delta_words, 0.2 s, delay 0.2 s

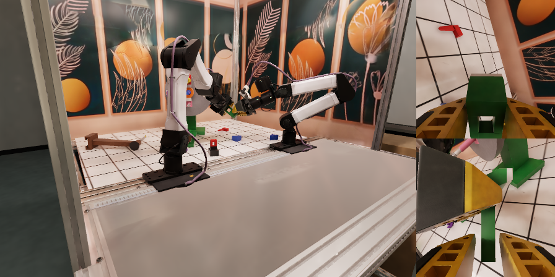R 137 172 1132, -86 44 26, 46 45 76, 25. L 99 162 1164, 46 46 76, 63 -77 9, 34. Camera 328, 0 26 96, 100 0 0

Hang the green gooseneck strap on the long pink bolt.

R right 9 up 2 near 2 tipright 1 open 1 L up 3 away 1 tipaway 1 close 11
